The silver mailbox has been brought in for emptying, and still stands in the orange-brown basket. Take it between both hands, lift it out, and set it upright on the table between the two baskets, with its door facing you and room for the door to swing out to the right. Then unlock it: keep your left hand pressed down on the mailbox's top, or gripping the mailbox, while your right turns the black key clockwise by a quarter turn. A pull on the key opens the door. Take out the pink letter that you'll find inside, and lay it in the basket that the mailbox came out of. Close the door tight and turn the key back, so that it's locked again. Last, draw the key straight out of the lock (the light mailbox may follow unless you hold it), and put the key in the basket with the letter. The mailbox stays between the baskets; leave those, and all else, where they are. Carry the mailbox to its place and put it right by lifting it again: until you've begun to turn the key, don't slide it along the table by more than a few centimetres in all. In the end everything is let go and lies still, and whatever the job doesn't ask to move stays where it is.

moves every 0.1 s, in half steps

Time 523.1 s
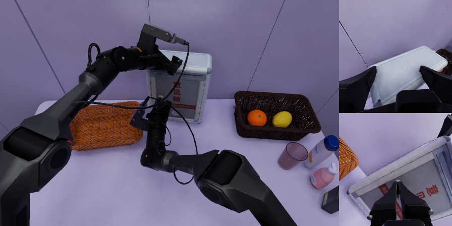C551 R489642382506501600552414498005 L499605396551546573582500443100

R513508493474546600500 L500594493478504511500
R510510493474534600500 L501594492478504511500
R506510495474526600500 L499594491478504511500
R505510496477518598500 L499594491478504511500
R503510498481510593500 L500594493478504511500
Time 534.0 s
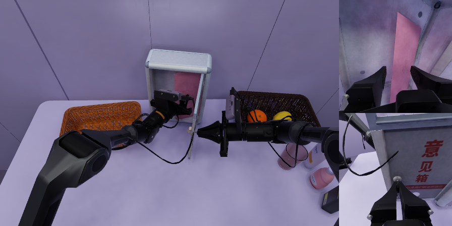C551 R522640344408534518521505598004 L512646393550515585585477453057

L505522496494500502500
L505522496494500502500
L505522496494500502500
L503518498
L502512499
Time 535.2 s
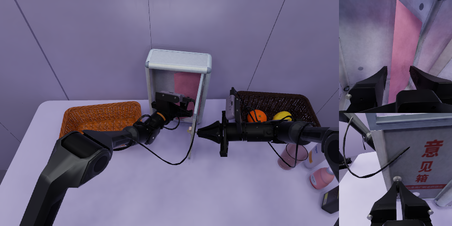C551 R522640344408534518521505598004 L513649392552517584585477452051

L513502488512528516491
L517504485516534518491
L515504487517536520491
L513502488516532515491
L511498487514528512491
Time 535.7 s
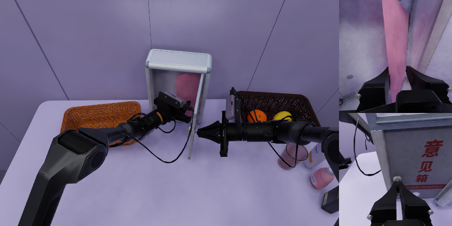C551 R522640344408534518521505598004 L517651389567518572574492433034

L507496493509518506491
L502496496505510504491
L499496498503504500491
L496496501502502499491
L496496501502502499491
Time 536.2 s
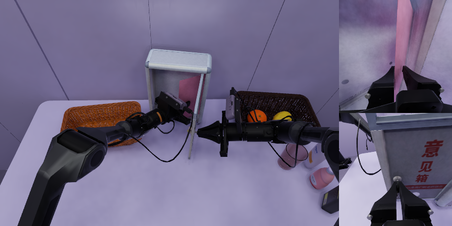C551 R522640344408534518521505598004 L518651388571518569570496429018

L496494501502502499491
L497496502502500499492
L498496501502500499494
L500498500502500499495
L500498500500500500495
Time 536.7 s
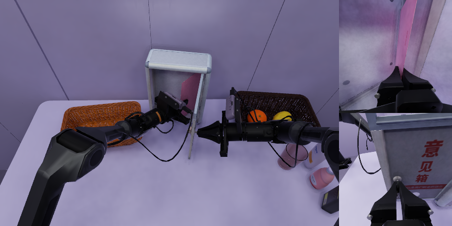C551 R522640344408534518521505598004 L517650388571517568570496429002

hold
hold
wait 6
L502494499
L502488499
L502474499
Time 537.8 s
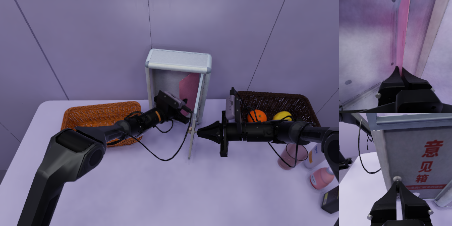C551 R522640344407533518520505598004 L517650389570518569570496429001

L502462496502500499506
L502458496
L500462497
L497480500
L496494501
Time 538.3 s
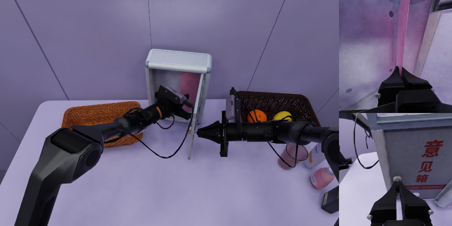C551 R522640344407533517520505598004 L518643388571516569570495429001

L491498494
L488500487500496503500
L480498472501492502500
L474494464503488500500
L471490457504484499500
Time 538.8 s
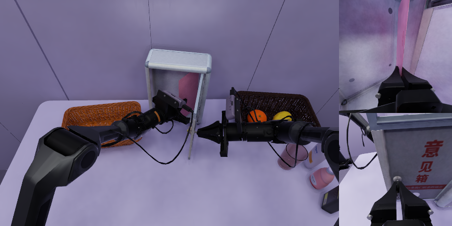C551 R522640344407533517520505598004 L515645383568520571573495432001

L470486455506484498500
L464484450506482498500
L458486446506482498500
L455486441507482500500
L452486441507482500500
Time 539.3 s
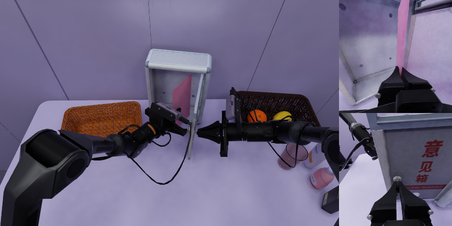C551 R522640344407533517520505598004 L509644371560520578580495440001

L451486439507482500500
L451486439507480500500
L458488452506482501500
L464488464506486501500
L474490482506490501500
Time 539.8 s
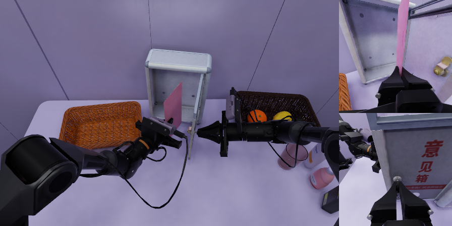C551 R522640344407533517520505598004 L502643360552519583585496448001

L483490493506494501500
L490492500506496501500
L491492501
L491492501
L491494501
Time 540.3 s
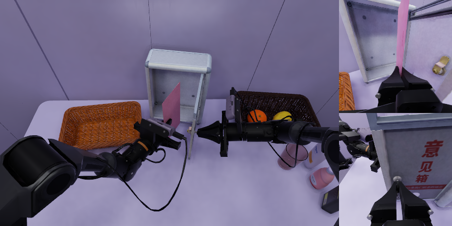C551 R522640344407533517520505598004 L501642359551518584586496449001

L492494503
L495496504
L497498502
hold
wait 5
L487494499494496492500
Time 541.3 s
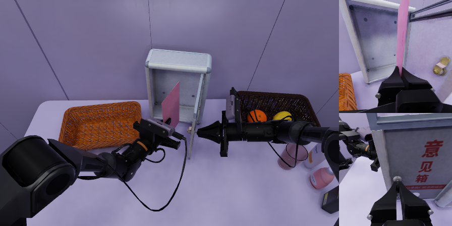C551 R522640344407533517520505598004 L500642359550517585586497450001

L478486496488494487500
L451472491474484472500
L430464489462476461500
L414466491452468448500
L407470491449464443500
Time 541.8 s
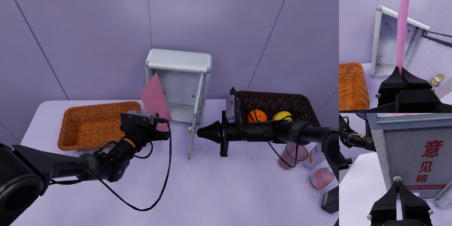C551 R522640344407533517520505598004 L488633357542522588589469466001

L406480494448462439500
L408490495450460438500
L411500500451458436500
L412508502453458438500
L415516505454458437500
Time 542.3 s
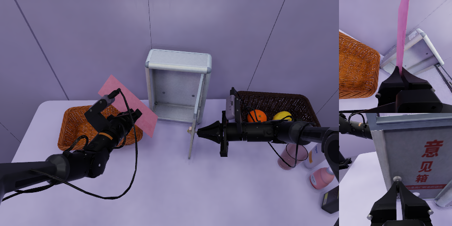C551 R522640344407533518521505598004 L469629358527534590569428507001

L417524508457456437500
L421532510457454437500
L422536512460454438500
L423540516461452437500
L425538522464450437500
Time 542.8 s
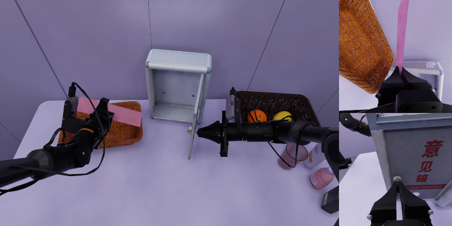C551 R522640344407534518521505598004 L450635360513549586525414545001

L434544525468452442500
L442554525468456446500
L461570521470468462500
L477576516472478476500
L495574514477490489500
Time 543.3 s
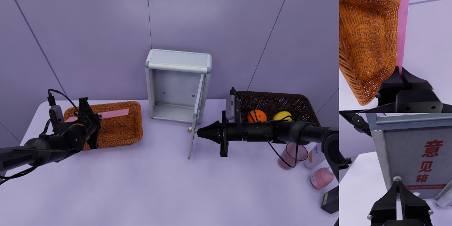C551 R522640344407534518521505598004 L439645364506561579486422562001

L503572510479496495500
L506562508482500499500
L506556508484502499500
L507542507488502501500
L506534505490502500500
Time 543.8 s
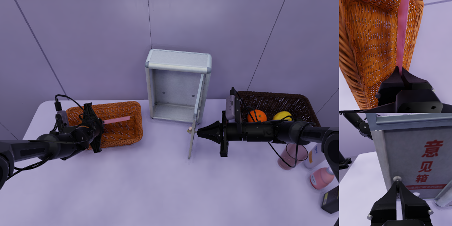C551 R522640344407534518521505598004 L438655365505568573484428568001

L508522504493502500500
L507514503494502499500
L507512503
L507512503
L507510503
